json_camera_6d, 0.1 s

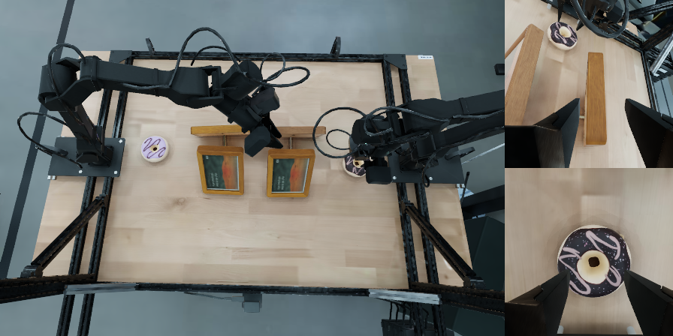R 315 -29 864, -14 30 94, 2 -95 30, 45. L 62 -68 745, 74 50 45, 1 67 -74, 37. Camera 884, -1 -30 -95
{"right": {"position": [0.315, -0.029, 0.864], "rotation": [-0.990, -0.062, -0.126, 0.021, -0.952, 0.305], "gripper": 0.045}, "left": {"position": [0.062, -0.068, 0.745], "rotation": [0.672, -0.552, -0.493, 0.005, 0.670, -0.742], "gripper": 0.037}}

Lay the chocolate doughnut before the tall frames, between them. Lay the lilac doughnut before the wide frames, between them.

{"right": {"position": [0.315, -0.029, 0.864], "rotation": [-0.990, -0.062, -0.124, 0.021, -0.952, 0.304], "gripper": 0.046}, "left": {"position": [0.061, -0.070, 0.741], "rotation": [0.673, -0.549, -0.496, 0.003, 0.672, -0.740], "gripper": 0.038}}
